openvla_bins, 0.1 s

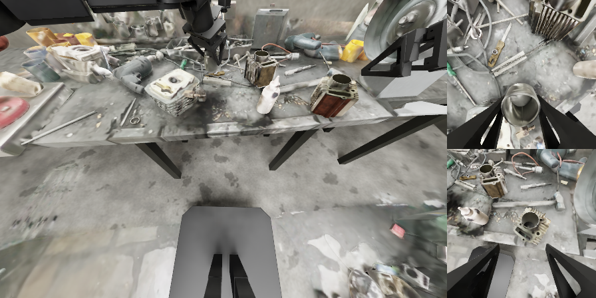R 357 -181 279, -16 -16 97, 97 -20 12, 79. L -36 -292 402, 19 26 95, 77 56 -30, 51. Base. Camera 333, 1 -50 -87

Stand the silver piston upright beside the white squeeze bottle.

128 128 128 128 128 128 203 135 135 126 130 128 127 104 128 128 128
